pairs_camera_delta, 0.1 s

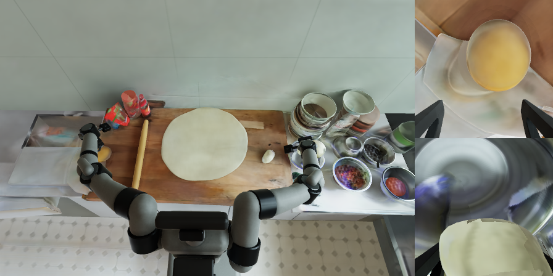R 532 67 1317, 37 27 89, -7 -95 32, 63. L -588 40 1280, -15 46 87, 71 66 -23, 68. Camera 1236, -1 -51 -86

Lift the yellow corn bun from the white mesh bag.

R: position x=+1 y=-1 z=-1 rotation rx=+0.3 ry=+0.1 rz=+0.1 grip=-2 | L: position x=+0 y=+1 z=-1 rotation rx=-0.2 ry=+0.4 rz=+0.1 grip=-1
